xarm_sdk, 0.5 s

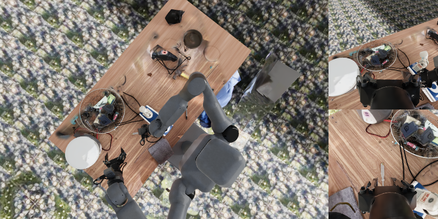R 411 122 123, 28 33 -90, 76 -64 0, 36. L 448 281 368, 56 -31 -77, -47 -88 0, 86. Camera 294 2 1487, 6 -8 -99, -79 -62 0
right.set_servo_cartesian([410.8, 121.8, 122.8, -180.0, -25.3, 49.8])
right.set_gripper_position(346)
left.set_servo_cartesian([447.6, 281.2, 367.7, 179.7, -39.8, -28.1])
left.set_gripper_position(835)

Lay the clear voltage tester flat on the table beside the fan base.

finish()
